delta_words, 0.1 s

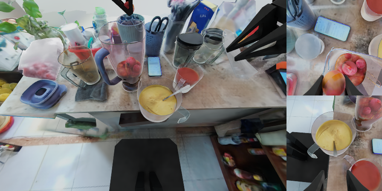R 206 123 184, -70 71 -8, -11 1 99, 28. L -44 97 343, 35 91 21, 34 8 -94, 26. Base. Camera 381, 0 86 50, 100 0 0

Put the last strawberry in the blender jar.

R right 0 tipaway 0 open 1 L right 4 down 1 near 7 ccw 1 close 1 B500500500
